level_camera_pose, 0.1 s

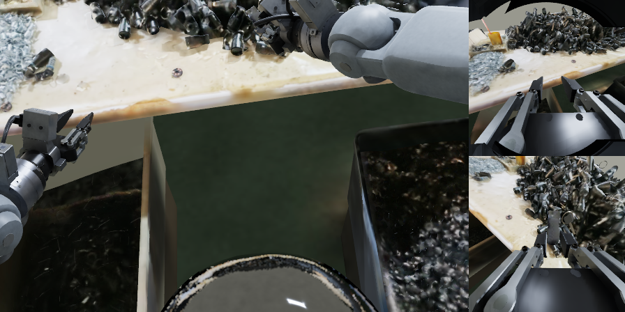R 0 744 718, -47 56 68, 70 -23 68, 25. L -333 775 553, 22 38 90, 97 0 -24, 39. Camera 854, -6 86 51, 100 7 0
R500686430453556568570477568025 L417694388522538590597500476039

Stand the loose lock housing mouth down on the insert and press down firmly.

R480689427451542576580486559000 L417694388522538590597500476040
